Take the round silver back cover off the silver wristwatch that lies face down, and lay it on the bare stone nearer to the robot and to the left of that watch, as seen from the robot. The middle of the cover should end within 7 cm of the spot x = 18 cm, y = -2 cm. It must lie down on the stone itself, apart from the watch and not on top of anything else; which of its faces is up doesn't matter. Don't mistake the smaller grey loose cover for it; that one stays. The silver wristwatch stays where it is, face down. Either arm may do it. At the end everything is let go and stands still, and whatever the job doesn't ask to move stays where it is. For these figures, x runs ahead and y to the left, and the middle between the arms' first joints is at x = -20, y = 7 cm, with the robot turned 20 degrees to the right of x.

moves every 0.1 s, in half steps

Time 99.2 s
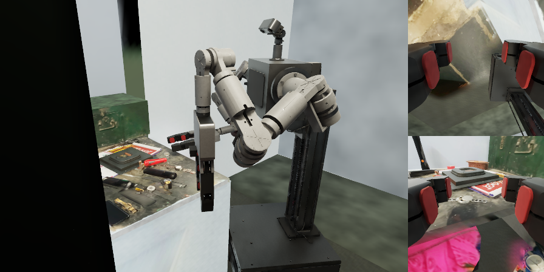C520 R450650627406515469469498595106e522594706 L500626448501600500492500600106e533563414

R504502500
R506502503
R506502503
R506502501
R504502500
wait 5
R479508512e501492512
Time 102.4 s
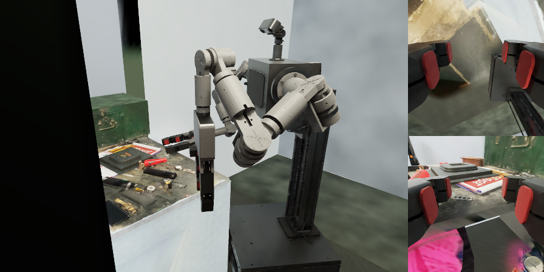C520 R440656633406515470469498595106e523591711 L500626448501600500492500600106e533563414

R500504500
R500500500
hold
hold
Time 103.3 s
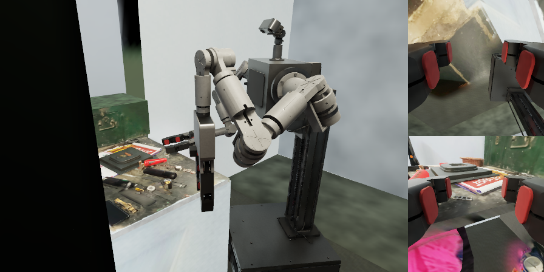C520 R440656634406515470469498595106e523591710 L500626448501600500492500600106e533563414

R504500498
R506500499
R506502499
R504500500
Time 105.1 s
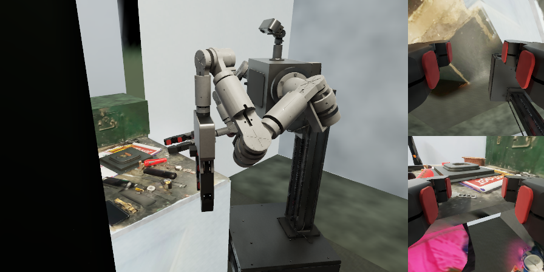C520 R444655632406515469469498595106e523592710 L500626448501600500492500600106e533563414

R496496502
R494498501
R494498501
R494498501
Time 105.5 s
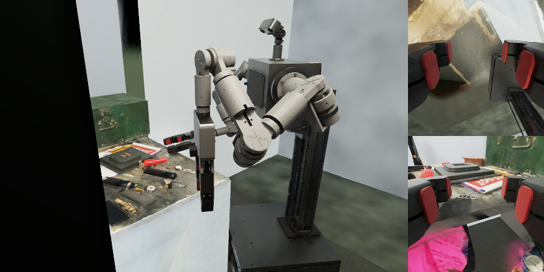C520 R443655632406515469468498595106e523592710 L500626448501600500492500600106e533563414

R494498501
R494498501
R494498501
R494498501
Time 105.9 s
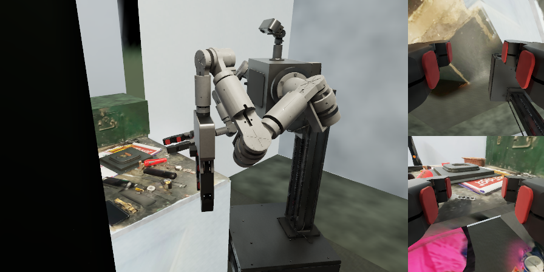C520 R442655632406515469468498595106e523591710 L500626448501600500492500600106e533563414

R494498501
R496498502
R496498502
R496498502
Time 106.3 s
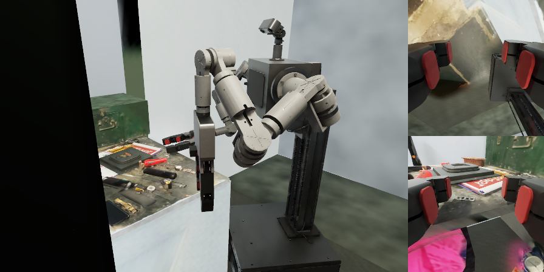C520 R442655632406515469468498595106e522591711 L500626448501600500492500600106e533563414

hold
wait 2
R498500502
R496500502
R496500502
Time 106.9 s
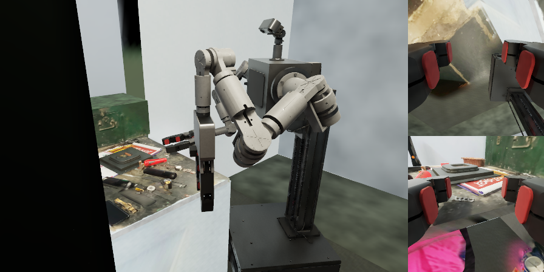C520 R441655632406515469468498595106e522590711 L500626448501600500492500600106e533563414

R496500504
R498500504
R498502502
R500504500
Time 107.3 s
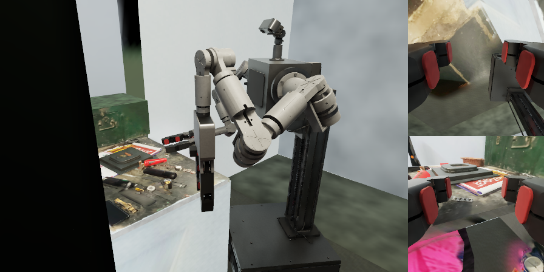C520 R440655633406515469468498595106e522590711 L500626448501600500492500600106e533563414

R500504500
R500504500
R500504500
R500504500
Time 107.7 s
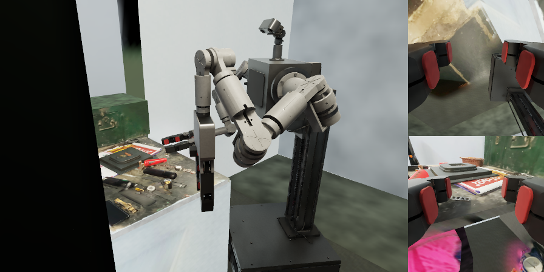C520 R440655634406515469469498595106e522590711 L500626448501600500492500600106e533563414

hold
R498504500
R500504500
R500500500
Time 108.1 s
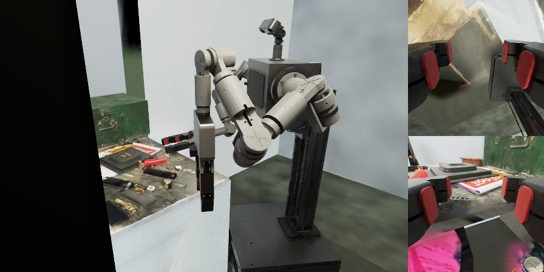C520 R440656634406515469469498595106e522591711 L500626448501600500492500600106e533563414

R500500500
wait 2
R502502498
R507502495
R507502495
R506502497
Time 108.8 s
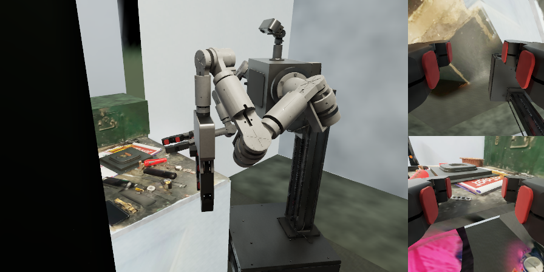C520 R440656634406514470469498595106e523591710 L500626448501600500492500600106e533563414

R508502497
R508500499
R508500499
R508502497
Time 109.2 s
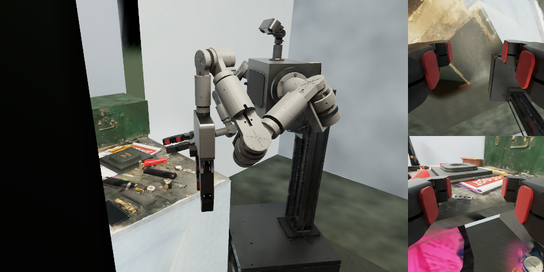C520 R441656634406514470469498595106e523592710 L500626448501600500492500600106e533563414

R506502497
R506502499
R504502498
R504502498
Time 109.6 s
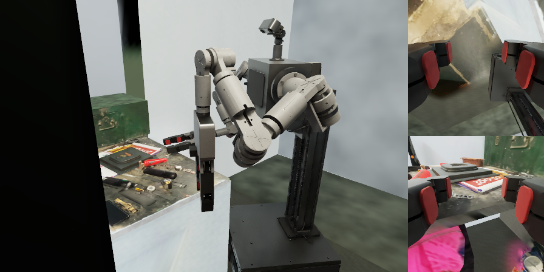C520 R442656633406514470469498595106e523592710 L500626448501600500492500600106e533563414

R506502499
R506502499
R506502501
R506502499
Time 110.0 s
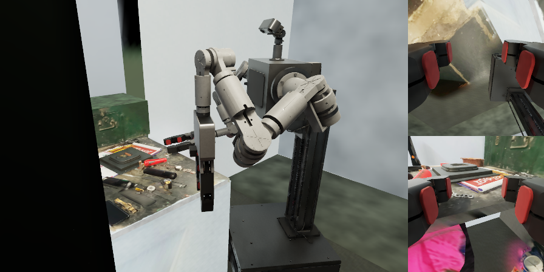C520 R443656633406514470469498595106e524593710 L500626448501600500492500600106e533563414

R506502499
R506500501
R506502499
R506502499
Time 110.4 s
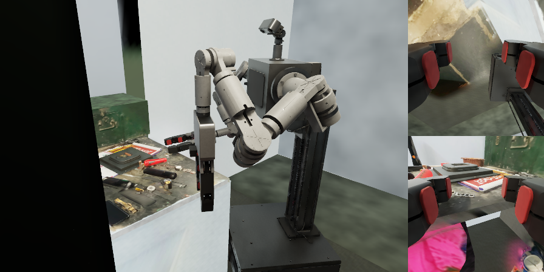C520 R444656633406514470469498595106e524593710 L500626448501600500492500600106e533563414

R504500498
hold
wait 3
R504502500
R506500501
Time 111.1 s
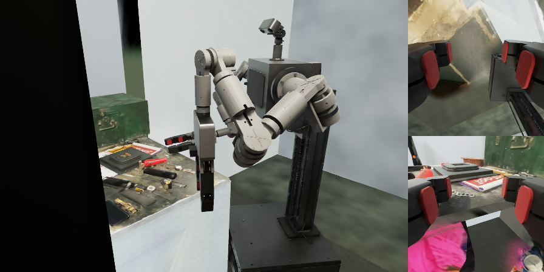C520 R445656633406514470469498595106e524593710 L500626448501600500492500600106e533563414

R504496500
R502492500
R500486500
R500480500
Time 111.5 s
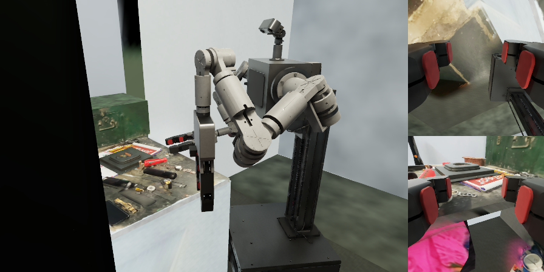C520 R446655632406515469469498595106e524593710 L500626448501600500492500600106e533563414

R500486500
R500496500
hold
hold
R506504479496498504500e508522485
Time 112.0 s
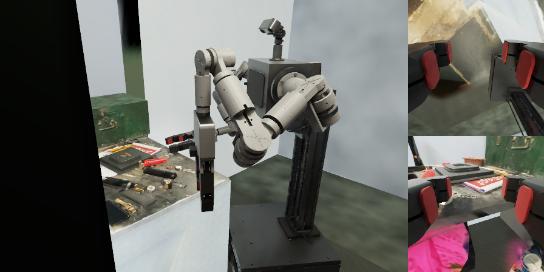C520 R446654633406515470469498595106e525594709 L500626448501600500492500600106e533563414

R519512436493498513500e528570449
R531518413490502519500e549602421
R534514429491502513500e547582433
R517506470495502506500e523534470
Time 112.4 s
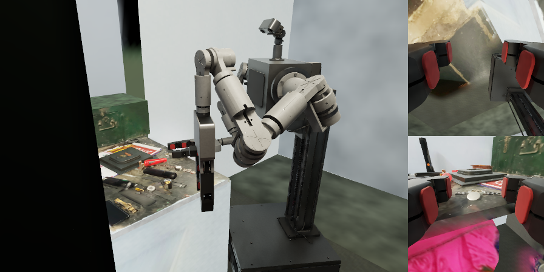C520 R451657618405505469469500595106e532607699 L500626448501600500492500600106e533563414

R505502494
hold
hold
hold
R500502500
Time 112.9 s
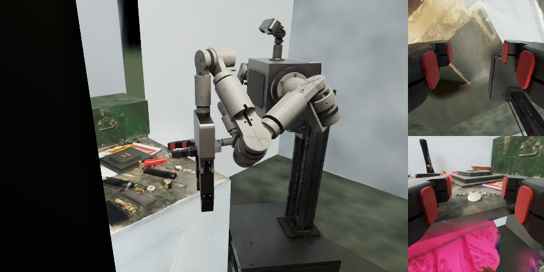C520 R451656618405503469469500595106e532608698 L500626448501600500492500600106e533563414

hold
R500504500
R502506500e484496484
R502504500e482496484
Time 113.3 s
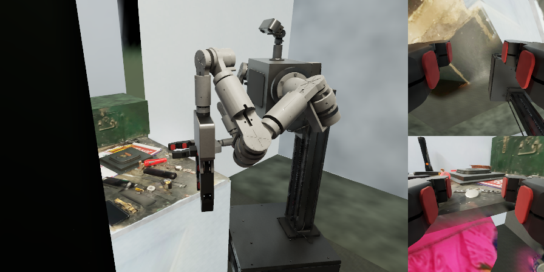C520 R452658619405504470470499595106e531608697 L500626448501600500492500600106e533563414

R498502500
R500504500
R502504500
hold
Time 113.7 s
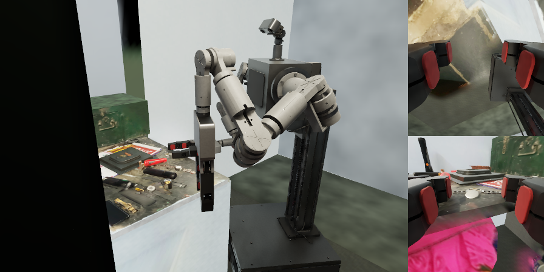C520 R451658619405503470470499595106e530608696 L500626448501600500492500600106e533563414

hold
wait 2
R500502498
R500502496
R501502494
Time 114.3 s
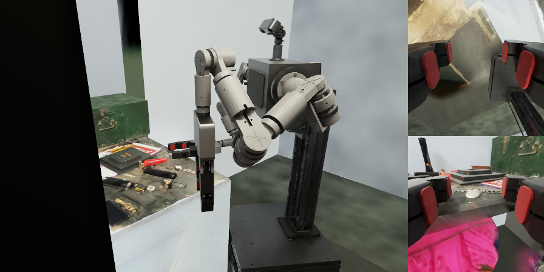C520 R452658619405503469469499595106e530608695 L500626448501600500492500600106e533563414

R502502496
R502502496
R500502496e491498489
R500500496e489498489
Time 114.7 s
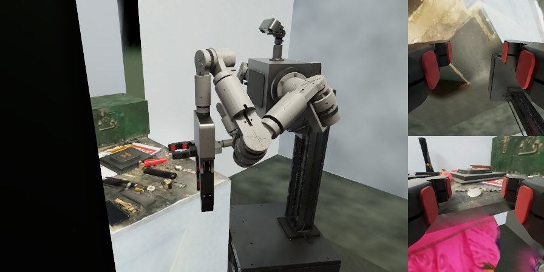C520 R452659618405503470470500595106e530609694 L500626448501600500492500600106e533563414

hold
hold
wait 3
R500498498
hold
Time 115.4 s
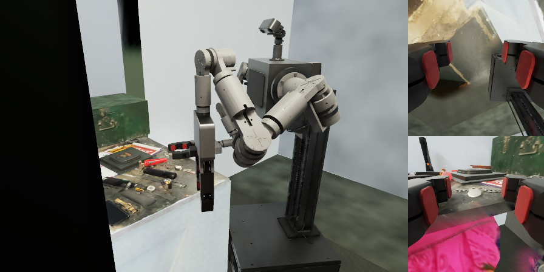C520 R452658618405503470470499595106e530609693 L500626448501600500492500600106e533563414

hold
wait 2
R500500500500500500460
R500500500500500500460
R500500500498500500460
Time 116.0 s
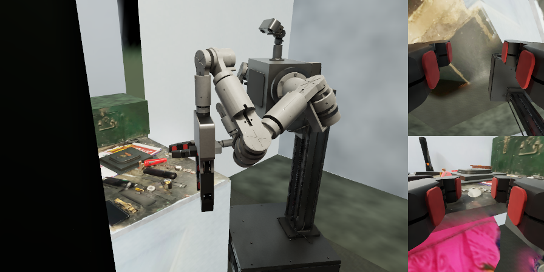C520 R452658618405503470470499595048e530609693 L500626448501600500492500600106e533563414

R500500500500500500460
R500500500500500500488
R498500500500500500487
hold
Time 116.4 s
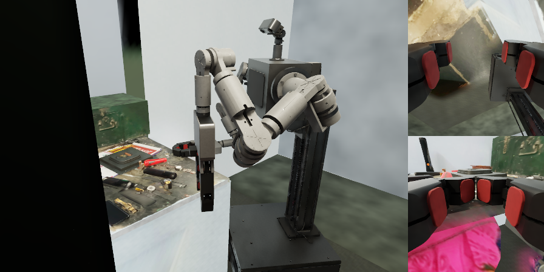C520 R452658618405503470470499595002e530609693 L500626448501600500492500600106e533563414

hold
hold
hold
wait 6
R508488503500500500540
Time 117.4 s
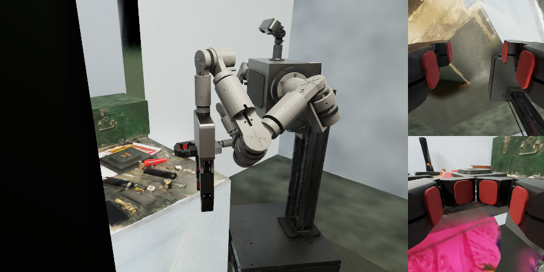C520 R452658618405503470470500595002e529609694 L500626448501600500492500600106e533563414

R515478506500500500540
R513474513500500500540
R506474521500500500540
R501484514500500500540
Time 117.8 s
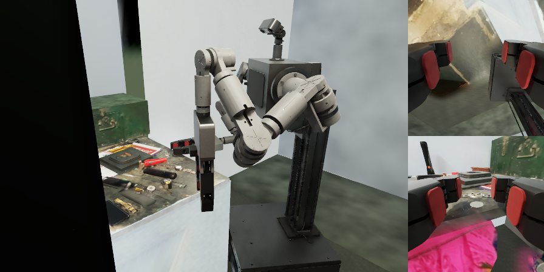C520 R454654620405504470470500595071e529607696 L500626448501600500492500600106e533563414

R500494504500500500535
R500498500500500500540
R500500498500500500512
hold
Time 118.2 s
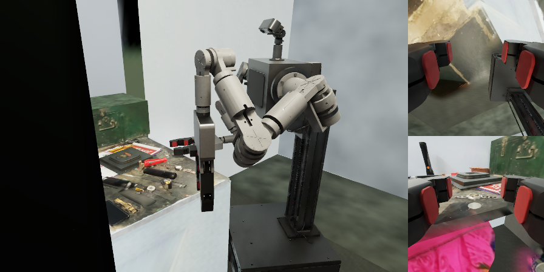C520 R454653621405504470470500595106e529606697 L500626448501600500492500600106e533563414

hold
R499500506500502498500e500496504
R498502518503504494500e497492512
R497504530507508489500e492484519
R496506542510512483500e490478523
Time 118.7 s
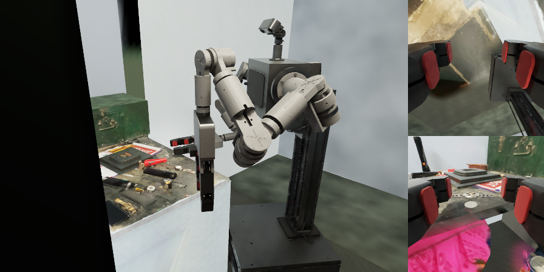C520 R454653624404510474473499596106e528604699 L500626448501600500492500600106e533563414

R497506548510514479500e489474527
R501508548512514477500e491474529
R505506543512510477500e491474525
R507506533508508481500e494478521
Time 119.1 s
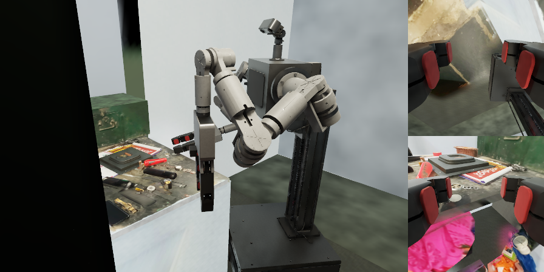C520 R455655633405527483481495598106e526599705 L500626448501600500492500600106e533563414

R504504521505504488500e497488512
R503502508e500496504
hold
hold
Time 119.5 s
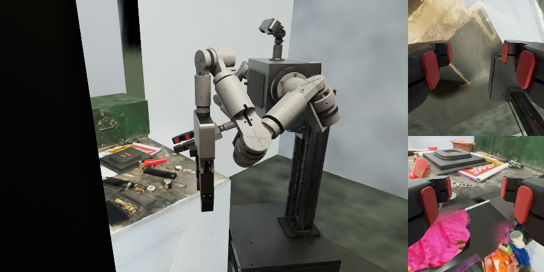C520 R455655635406531485482494598106e525597706 L500626448501600500492500600106e533563414

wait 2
R500502500
R498502502
R498502504
R497502506
R498500504
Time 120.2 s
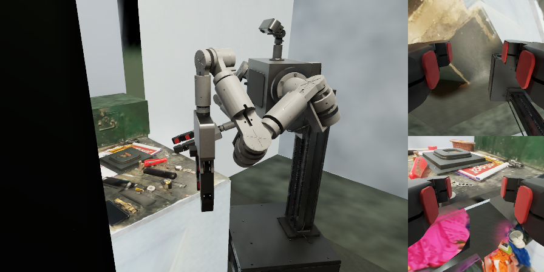C520 R455655635406531485482494598106e525597707 L500626448501600500492500600106e533563414

R498500502
R498502504
R498502504
R498502504
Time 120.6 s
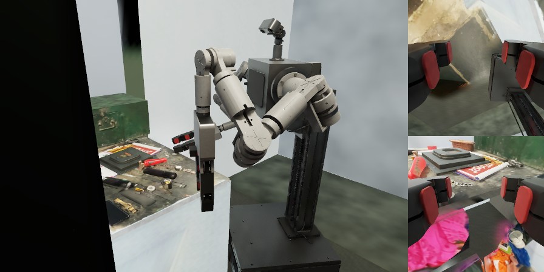C520 R454655636406531484482494598106e525596707 L500626448501600500492500600106e533563414

R498502504
R498504502
R498504500
R500506500
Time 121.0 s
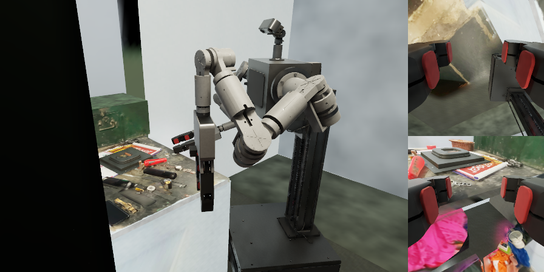C520 R454656636406531485482494598106e525596707 L500626448501600500492500600106e533563414

R500506500e493502489
Re493500491
R500500500
hold
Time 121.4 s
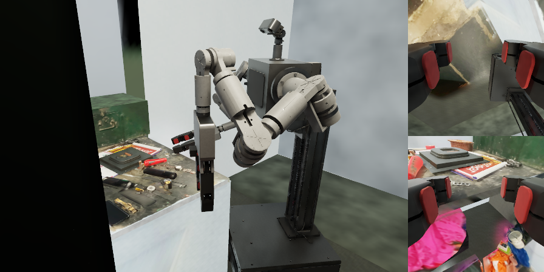C520 R453656637406531485482494598106e524596707 L500626448501600500492500600106e533563414

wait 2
R502502496
R505504494
R509504487
R514502483
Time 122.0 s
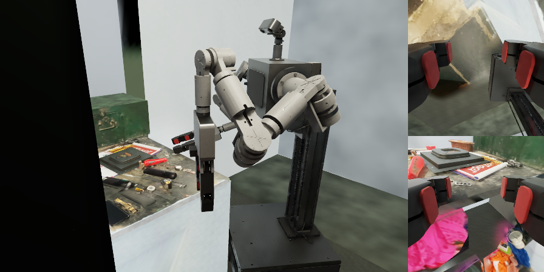C520 R454656636406530485483494598106e524597705 L500626448501600500492500600106e533563414

R509502487
R507502489
R509500487
R512500485
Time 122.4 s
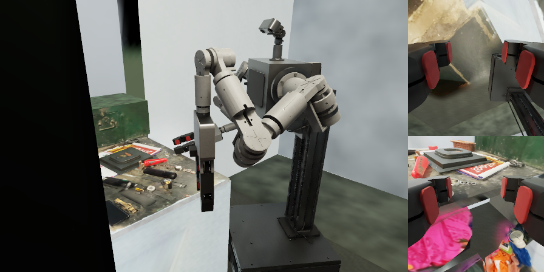C520 R456656633406530485483494598106e525600703 L500626448501600500492500600106e533563414

R512502485
R511502487
R509502489
R507502491
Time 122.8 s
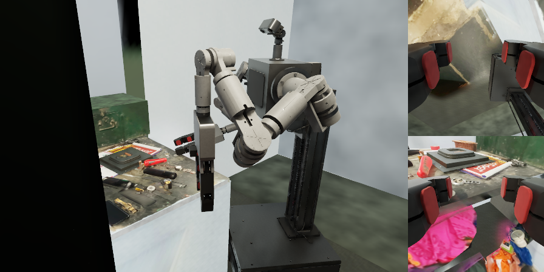C520 R458656631406530485483494598106e526602701 L500626448501600500492500600106e533563414

R507500493
R507500493
R505502490
R505502490
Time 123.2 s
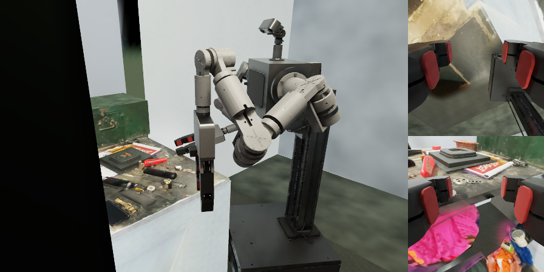C520 R459656629406530485483494598106e526603699 L500626448501600500492500600106e533563414

R507502495
R505500494
R505500494
R505502494
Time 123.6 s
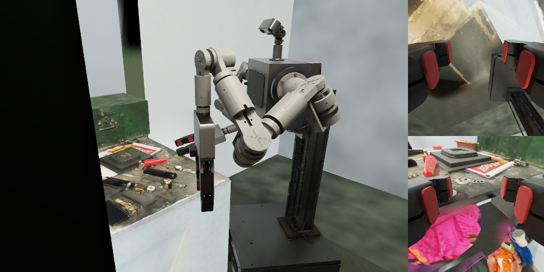C520 R460656628406530485483494598106e527604698 L500626448501600500492500600106e533563414

R504502496
R502500496
R502500496e493500489
R505502494
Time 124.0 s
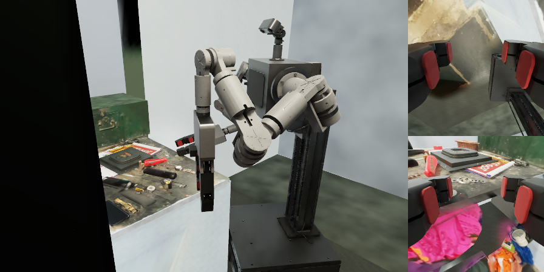C520 R461656627406530485483494598106e526605697 L500626448501600500492500600106e533563414

R505502494
R503502494
R502500496
R504500496
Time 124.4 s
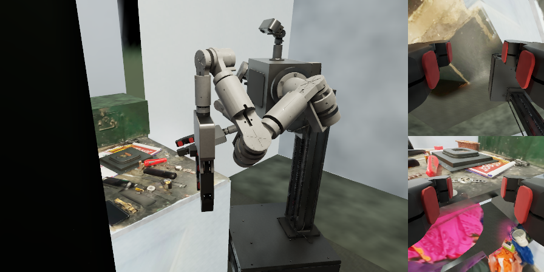C520 R461656626406530485483494598106e526605696 L500626448501600500492500600106e533563414

R504502496
R502502496
hold
hold
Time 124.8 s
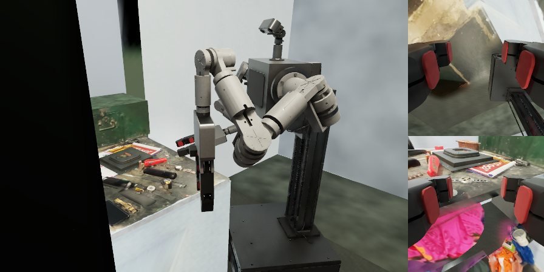C520 R462656626406530485483494598106e527606695 L500626448501600500492500600106e533563414

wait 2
R502504498
R504504496
R509504491
R512502485
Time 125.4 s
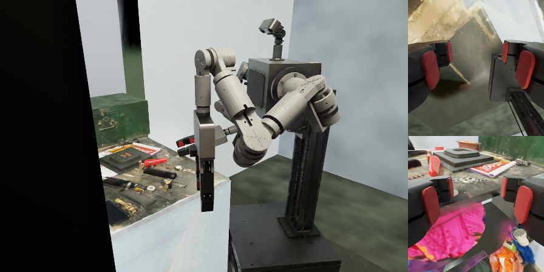C520 R462656625406530485483494598106e527607694 L500626448501600500492500600106e533563414

R512502485
R511504487
R511502487
R511502487
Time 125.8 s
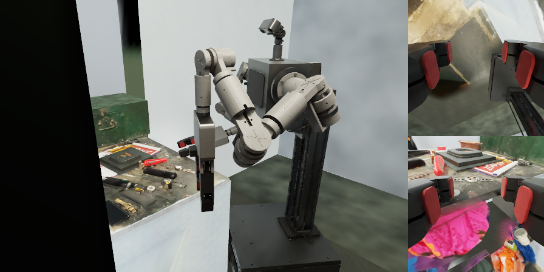C520 R465656622406530485483494598106e528609691 L500626448501600500492500600106e533563414

R509502489
R509504491
R509504491
R509502491
